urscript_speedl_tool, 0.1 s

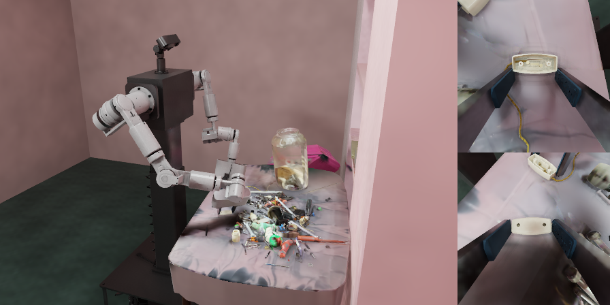R -14 900 1672, -16 78 60, 97 1 25, 60. L -16 904 1818, -17 95 -26, -84 0 54, 61. Camera 919, 0 34 94, 100 0 0

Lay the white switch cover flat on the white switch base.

speedl(in_tool([0.022, -0.003, -0.041, 0.00, 0.00, 0.00]), a=5) # right
rq_move(107) # right
speedl(in_tool([0.000, 0.000, 0.000, 0.00, 0.00, 0.00]), a=5) # left
rq_move(96) # left
